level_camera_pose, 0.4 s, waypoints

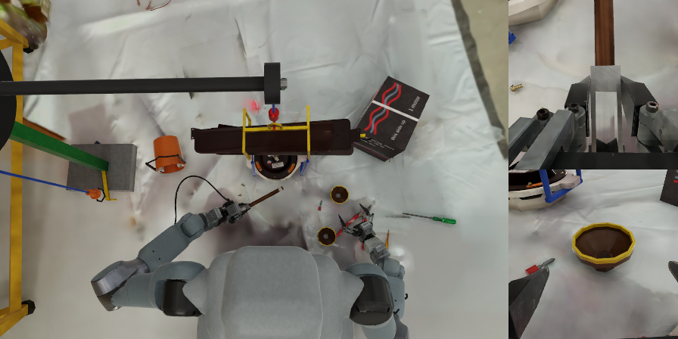R 310 1519 114, -41 38 83, 90 -1 44, 101. L -129 1516 126, 66 69 30, 43 -2 -90, 23. Camera 1591, -6 98 19, 100 6 0
R577880279459538583590499544101 L468879282566569530543498410023

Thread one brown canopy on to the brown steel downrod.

R578880279460538583590499544101 L485879284567568530543498410000
